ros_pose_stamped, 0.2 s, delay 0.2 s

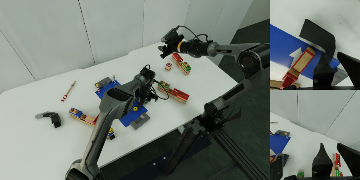R 409 -290 268, 89 9 -44, 25 -92 31, 45. L 287 -97 30, 9 3 -100, -75 -65 -9, 44. Camera -179 207 804, 55 -30 -78, -48 -88 0
right_pose: {position: {x: 0.4090, y: -0.2899, z: 0.2675}, orientation: {x: 0.827, y: 0.194, z: 0.524, w: 0.066}}
right_gripper: {position: 0.0452}
left_pose: {position: {x: 0.2868, y: -0.0972, z: 0.0296}, orientation: {x: -0.908, y: 0.416, z: -0.036, w: 0.033}}
left_gripper: {position: 0.0438}

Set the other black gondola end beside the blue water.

right_pose: {position: {x: 0.4090, y: -0.2900, z: 0.2675}, orientation: {x: 0.827, y: 0.194, z: 0.524, w: 0.066}}
right_gripper: {position: 0.0459}
left_pose: {position: {x: 0.2878, y: -0.0950, z: 0.0379}, orientation: {x: -0.912, y: 0.409, z: -0.029, w: 0.030}}
left_gripper: {position: 0.0464}
